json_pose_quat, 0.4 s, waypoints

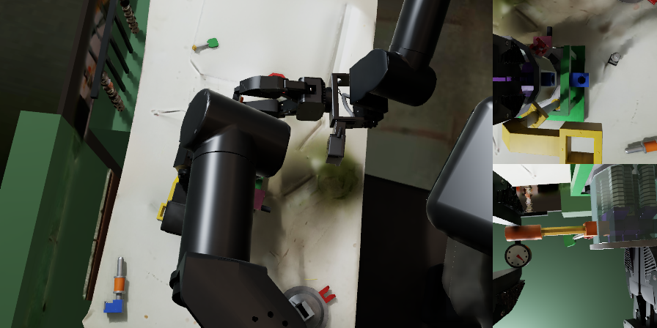R 424 -200 188, 97 24 -2, 3 -5 100, 52. L 427 -31 196, 0 -6 -100, 100 0 0, 5. Camera 304 198 1105, 8 -29 -96, -97 -26 0
{"right": {"position": [0.424, -0.200, 0.188], "rotation": [0.417, 0.458, 0.549, 0.562], "gripper": 0.052}, "left": {"position": [0.427, -0.031, 0.196], "rotation": [0.022, 0.706, 0.707, -0.021], "gripper": 0.005}}

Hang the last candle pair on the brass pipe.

{"right": {"position": [0.423, -0.190, 0.188], "rotation": [0.414, 0.459, 0.549, 0.563], "gripper": 0.038}, "left": {"rotation": [0.021, 0.706, 0.707, -0.020], "gripper": 0.000}}
